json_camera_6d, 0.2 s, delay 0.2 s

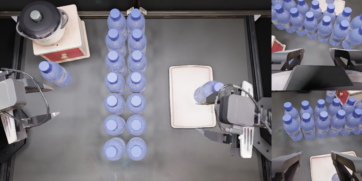R 155 62 470, -69 4 72, 12 -98 18, 56. L -207 27 488, 66 -8 75, 31 93 -18, 55. Camera 688, -1 -18 -98
{"right": {"position": [0.155, 0.062, 0.470], "rotation": [-0.714, -0.210, -0.667, 0.123, -0.977, 0.176], "gripper": 0.056}, "left": {"position": [-0.207, 0.027, 0.488], "rotation": [0.685, -0.347, -0.641, 0.309, 0.935, -0.176], "gripper": 0.055}}

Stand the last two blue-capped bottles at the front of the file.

{"right": {"position": [0.213, 0.024, 0.472], "rotation": [-0.681, -0.326, -0.656, 0.287, -0.943, 0.170], "gripper": 0.056}, "left": {"position": [-0.250, -0.015, 0.492], "rotation": [0.605, -0.481, -0.634, 0.506, 0.848, -0.161], "gripper": 0.056}}
